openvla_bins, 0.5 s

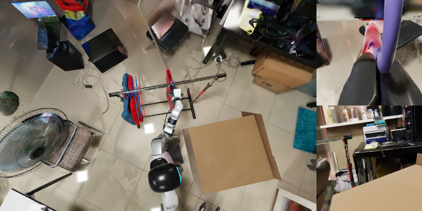R 315 593 901, 40 -91 -10, 92 39 7, 75. L 111 -141 1118, -17 -89 42, 98 -17 6, 4. Camera 1222, 0 -18 -98

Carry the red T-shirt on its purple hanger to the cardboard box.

128 128 128 128 128 128 255 141 168 111 128 133 153 0
